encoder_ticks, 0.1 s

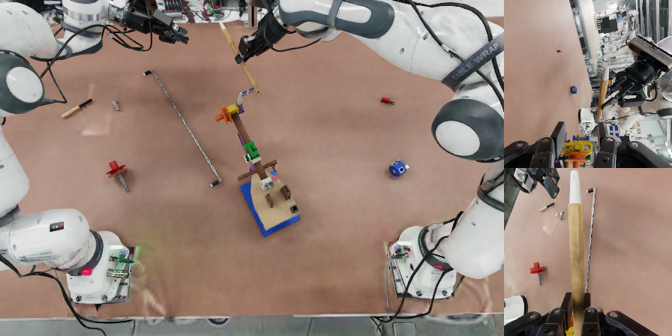R joints 33 28 6 -86 43 127 -18, 536 46 304, -12 65 -75, 50 -61 -61, 13. L joints 12 44 -22 -78 -60 90 41, 628 229 303, -32 -93 -18, -22 -12 97, 37. Camera -85 18 1042, 34 0 -94, -1 -100 -1
2418,2366,2118,1074,2537,3498,1848,13,2185,2553,1798,1159,1365,3067,2516,37

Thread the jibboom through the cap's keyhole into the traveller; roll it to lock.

2434,2501,2126,1243,2531,3483,1889,0,2185,2553,1798,1159,1365,3067,2516,36
